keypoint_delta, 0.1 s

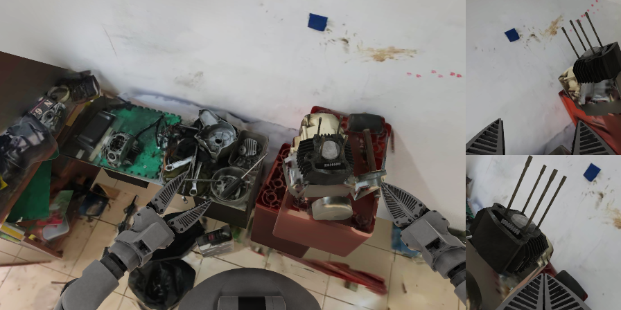R 376 847 354, -33 31 89, 70 -55 45, 0. L -97 830 343, 62 19 76, 62 48 -62, 80. Camera 1296, -1 88 47, 100 1 0

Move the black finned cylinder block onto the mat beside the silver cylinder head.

R505501507494502496493502497 L506502507507502488510493498
